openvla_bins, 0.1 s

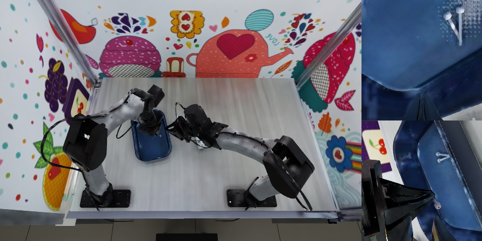R -47 38 843, -75 2 66, 55 58 61, 20. L -111 56 890, 16 57 81, 48 -76 44, 2. Camera 901, 1 -46 -89

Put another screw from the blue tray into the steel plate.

127 128 128 128 128 128 51 128 127 129 126 133 126 0
